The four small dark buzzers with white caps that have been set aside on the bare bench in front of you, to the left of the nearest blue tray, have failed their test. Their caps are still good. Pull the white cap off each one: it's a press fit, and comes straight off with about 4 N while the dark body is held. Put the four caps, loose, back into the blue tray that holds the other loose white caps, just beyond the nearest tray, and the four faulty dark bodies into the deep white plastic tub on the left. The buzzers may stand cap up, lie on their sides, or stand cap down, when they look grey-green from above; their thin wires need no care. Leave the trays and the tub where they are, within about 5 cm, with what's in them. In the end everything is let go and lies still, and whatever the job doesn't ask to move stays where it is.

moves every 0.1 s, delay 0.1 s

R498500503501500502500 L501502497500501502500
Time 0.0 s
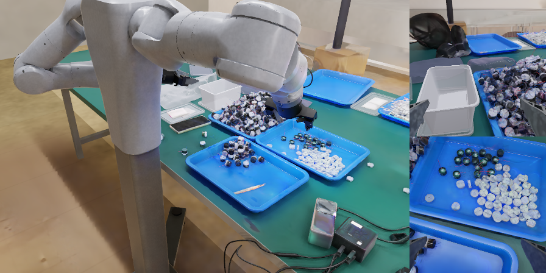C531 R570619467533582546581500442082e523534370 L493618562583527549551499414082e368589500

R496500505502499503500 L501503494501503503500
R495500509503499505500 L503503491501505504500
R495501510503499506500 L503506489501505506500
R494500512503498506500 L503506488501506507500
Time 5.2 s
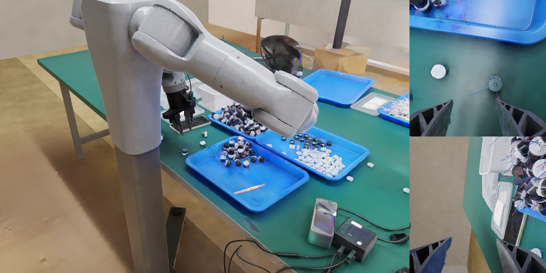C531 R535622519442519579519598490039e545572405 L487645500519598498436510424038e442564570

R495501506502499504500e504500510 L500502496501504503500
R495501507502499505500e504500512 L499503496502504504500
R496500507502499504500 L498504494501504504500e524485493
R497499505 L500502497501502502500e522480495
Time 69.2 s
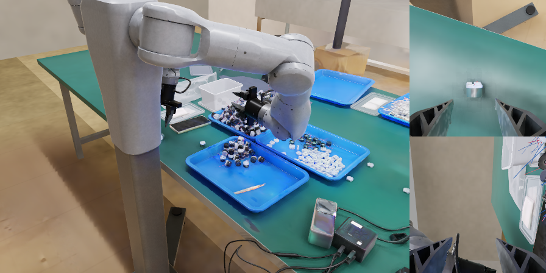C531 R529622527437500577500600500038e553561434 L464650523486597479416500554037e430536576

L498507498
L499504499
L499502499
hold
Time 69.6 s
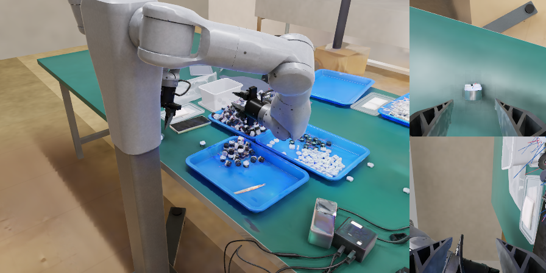C531 R529622527437500577500600500038e553561434 L464652523486597479417500555037e432537576

hold
L500508498
L500514497499499500500
L498514497500498500500
L498511498
L498509498
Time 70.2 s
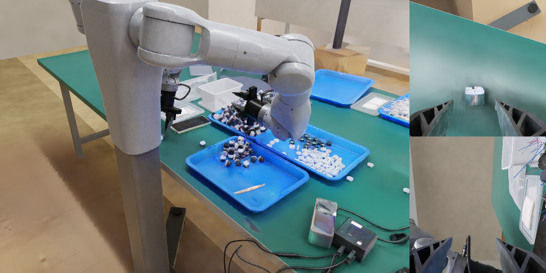C531 R529622527437500577500600500038e553561434 L464656522487597479416500554037e433540576

L499508498
L499507498
L499507498
L499508498
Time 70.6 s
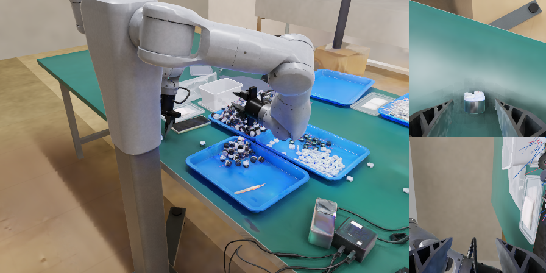C531 R529622527437500577500600500038e553561434 L463660521487597479416500554037e435542576

L499506499
L499503499499500501462
L500501500499500500462
L500500499500500500477
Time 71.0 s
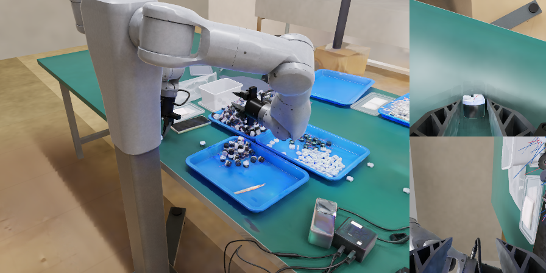C531 R529622527437500577500600500038e553561434 L463661521486597478416500554020e436543575

L499500499500500500482
L499500499500500500482
L500500500500500500482
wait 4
L500492500500499500490
L500484500500498500490
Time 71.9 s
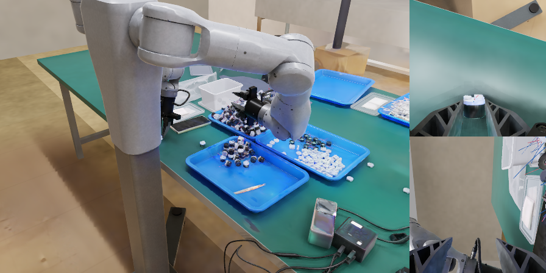C531 R529622527437500577500600500038e553561434 L463661521486597478416500554018e435542576

L506474501500491500490
L510469503500485500490
L519471506500483499490
L525474507501483498490
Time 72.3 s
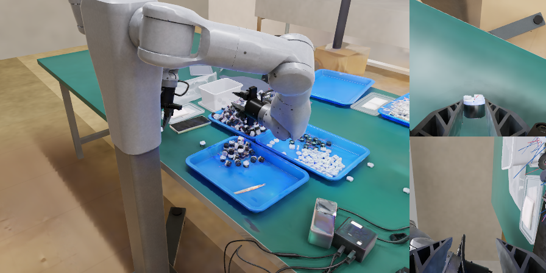C531 R529622527437500577500600500038e553561434 L465651521488596476409499540018e429538576

L530480509501484498490
L531483509500486499490
L532485511501486500490
L533486510501485499490e503503500
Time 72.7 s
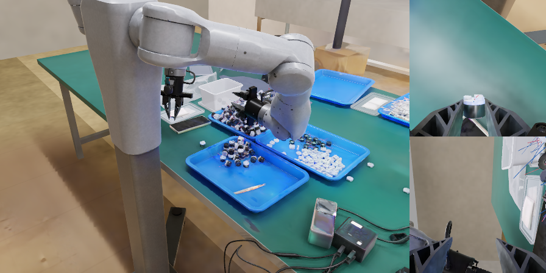C531 R529622527437500577500600500038e553561434 L477642525495596474401499515018e427536576

L533486510501485499490e503505500
L531487509500485500490
L532486509500486499490
L532486509500486499490
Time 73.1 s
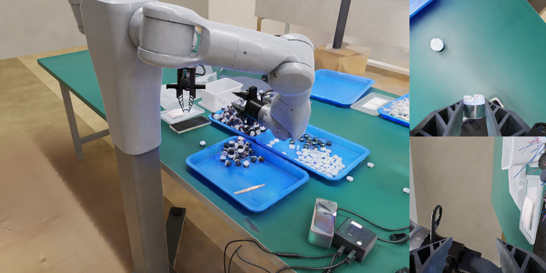C531 R529622527437500577500600500038e553561434 L490637529501597474400500494018e429536576

L532486509500486500490
L532487509500486499490
L532487508500485499490
L532486508500485500490
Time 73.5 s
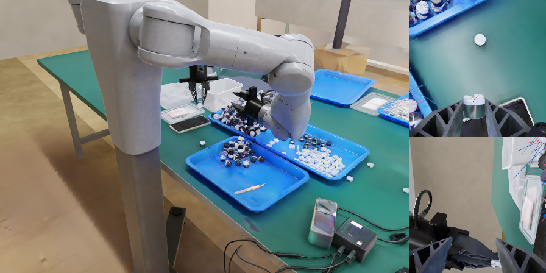C531 R529622527437500577500600500038e553561434 L502631532507597475404500472018e434536575

L532486508500486500490
L532486508500486499490e512506498
L532487506500485499490e513507498
L530488503500486500490
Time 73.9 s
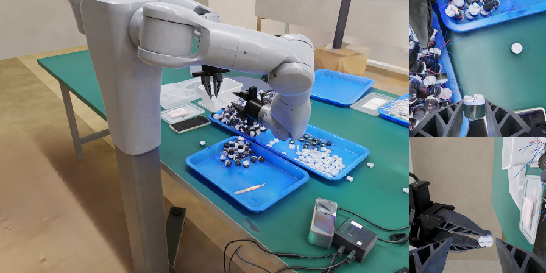C531 R529622527437500577500600500038e553561434 L515626536512597477412499452018e438537575

L520492501500492500490
L515496494500493499490
L514498490500492499490
L513498488500494500490
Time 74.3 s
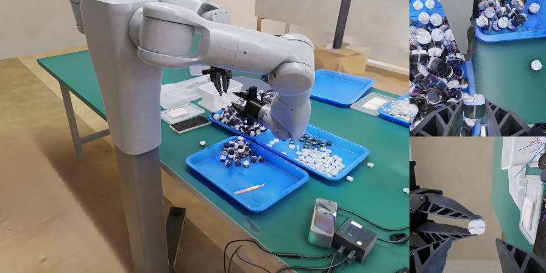C531 R529622527437500577500600500038e553561434 L521624535515597479419500442018e442538574

L511498491500495500490
L508498494499496500490
L506499494e508492497
L506500494e509489496
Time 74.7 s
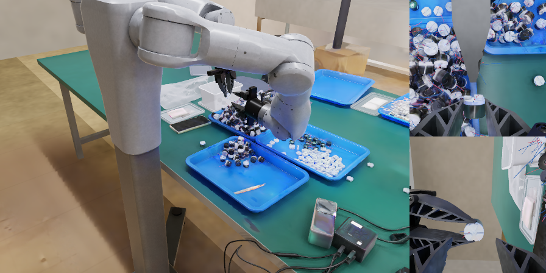C531 R529622527437500577500600500038e553561434 L525623532516596479423499436018e446540573

L505499496
L506499495
L506499495
L505499495e507491496
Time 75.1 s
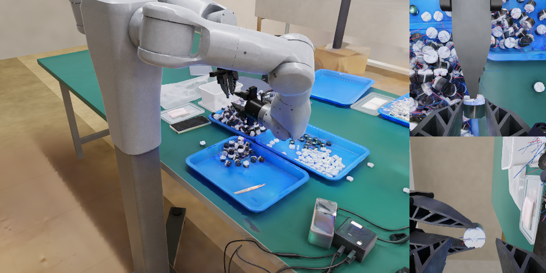C531 R529622527437500577500600500038e553561434 L527623529516597480423500436018e449537571

L502499497e505490497
L501498502
L501499501
hold
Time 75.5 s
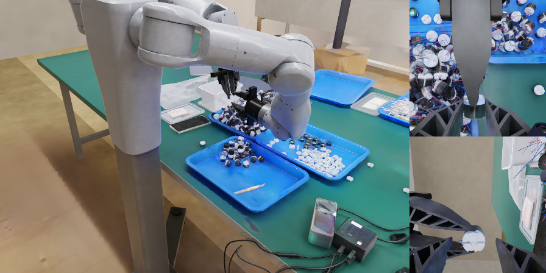C531 R529622527437500577500600500038e553561434 L527623529516597480423499436018e450535571

hold
R499500501
R497499501
R497500501500500500463
R499500501500500500463 Le502494499
R501500501500500500478 Le502494499
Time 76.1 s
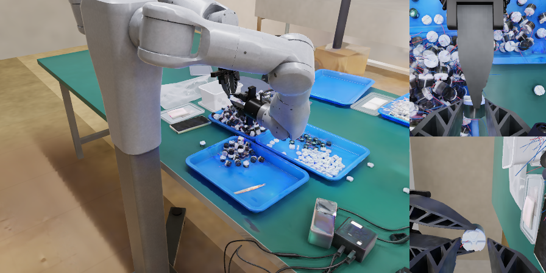C531 R528622527437500577500600500018e553561434 L528623529516596479423499436018e450535570

R500500500500500500483
R500500500500500500483
R500500500500500500483
R501500499 L499500501
R502500498 L498500502
R503500497 L497500503
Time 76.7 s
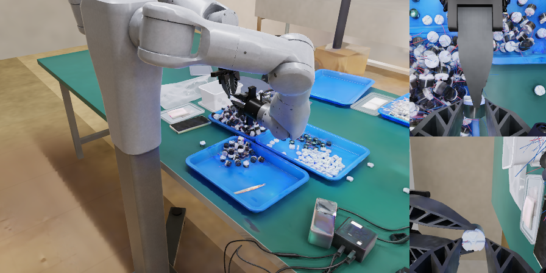C531 R528622527436500577500600500018e553561434 L528623529517596479423500437018e450534570

R503500497 L497500504
R505501496 L497501505e500488498
R506501495 L496501507e500486498
R507502495 L495501509
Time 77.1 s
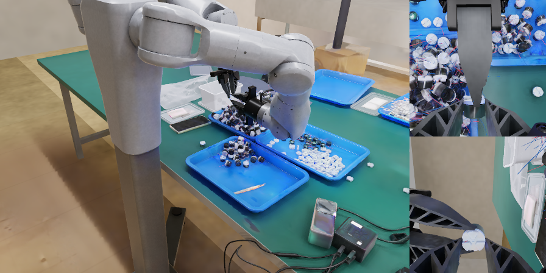C531 R528621527436499577499600501018e553560433 L527622528517596478422499437018e450532570

R507503494 L494503510
R508504495 L495504510
R508504495 L495504510502499502490
R508504495 L495504510503498502490
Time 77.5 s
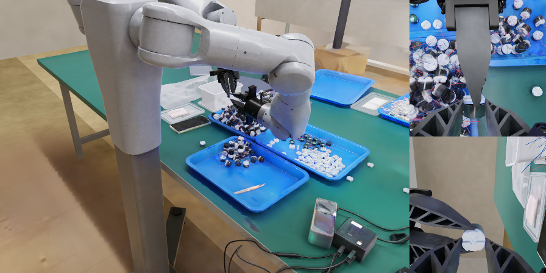C531 R528621527435498576499600502018e553560433 L527622528518596477422500438018e450530570

R508505495 L495505510503498502490
R508505495 L495505510503498502490
R508505496 L495505510502498502490
R508505496 L495505510502498502490
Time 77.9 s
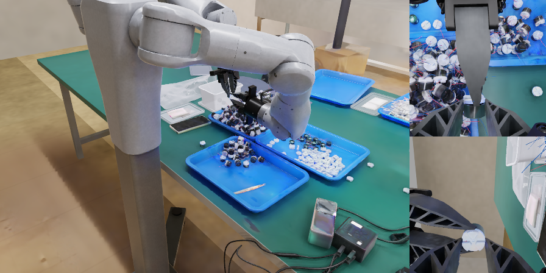C531 R528621527435498576499600502018e553560433 L527622528518596477422500438018e450530570

R508505496 L495505510502498502490
R508505496 L495505510502498502490
R508505496 L495505510502498502490
R508505496 L495505510502498502490
R508505496 L495505510502498502490
R508505496 L495505510502498502490
R509505494 L494505511502498502490
R510505493 L493505513502498502490
R510504493 L493504513502498502490
R502501497 L499499503
R501501498 Le501493498
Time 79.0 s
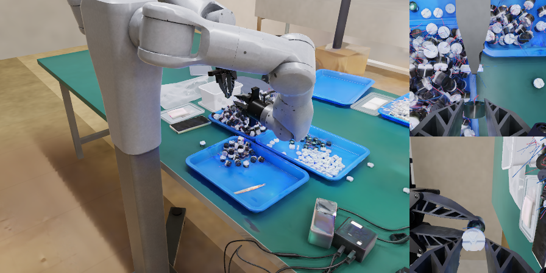C531 R530622525437499577500600501018e553560432 L525623531516597479423499436018e449530570

Le501493498
hold
hold
hold
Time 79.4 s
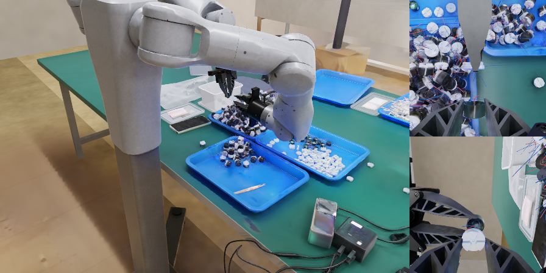C531 R531622525437500577500600500018e554559432 L525623532516597480423500436018e449528570

R504502496497498495490 L496501505
R508504492495496491490 L493501510501500500490
R512504494495496489490 L492501514502500501490
R512506495495496489490 L494501514
R511506497495497490490 L496502512
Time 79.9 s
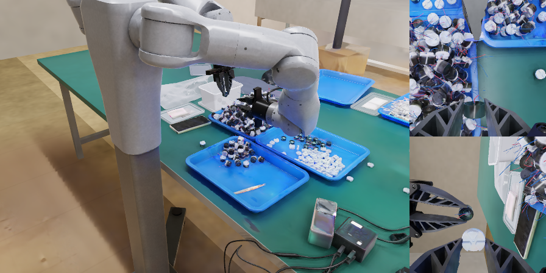C531 R534625522433514573514599493018e554555431 L523624536515597481422500437018e447528570

R511507497495497490490 L496502514501500501490
R511507496495496490490 L496502515502500502490e499492498
R510506497495496491490 L497501514e499493498
R509507498495496491490 L496501513
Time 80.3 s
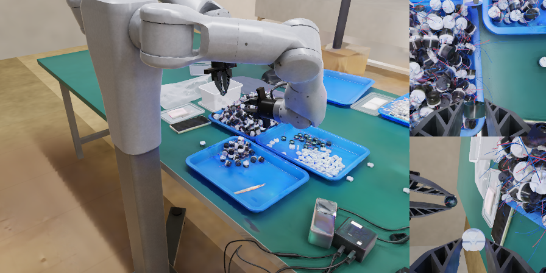C531 R538628520432529568527595487018e555551432 L521625541514598483422500437018e446526571

R510508498495495490490 L496502514501499501490
R510507498496496490490 L497502514
R510507498496496490490 L497502513502500501490
R509508497495495490490 L496502515
